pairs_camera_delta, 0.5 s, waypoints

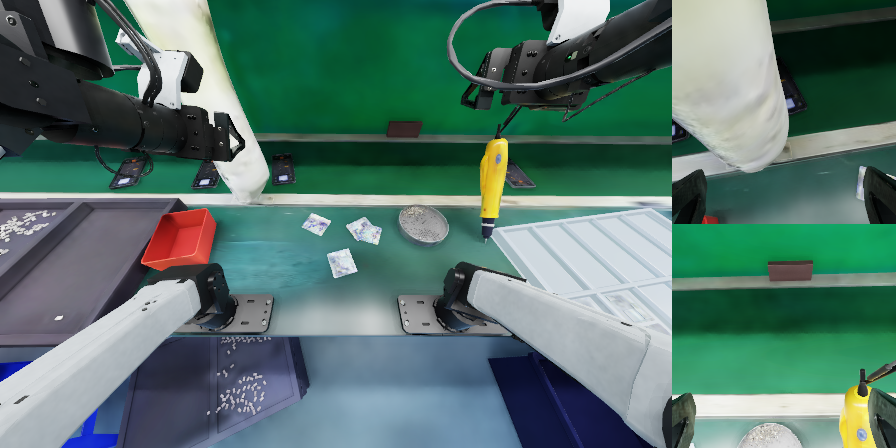R 272 -214 317, -2 -31 95, 100 0 3, 98. L -218 -151 339, 12 -28 95, 99 12 -8, 89. Camera 425, 0 -61 -80

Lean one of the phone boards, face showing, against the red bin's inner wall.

L: position x=+134 y=+106 z=+116 rotation rx=-1.0 ry=+11.1 rz=+13.6 grip=-1
